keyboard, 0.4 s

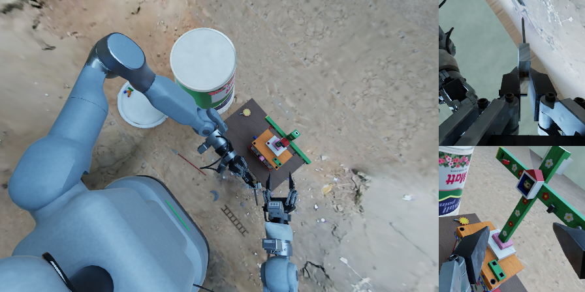R 203 761 12, 12 28 95, 87 -49 3, 64. L 125 851 -24, 62 13 -78, 37 83 42, 9. Camera 1205, 0 99 14, 100 0 0

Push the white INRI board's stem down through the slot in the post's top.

R> d31 r54 w33 i4 e1 l2 L> a16 r82 s2 i12 e5 l1 x9
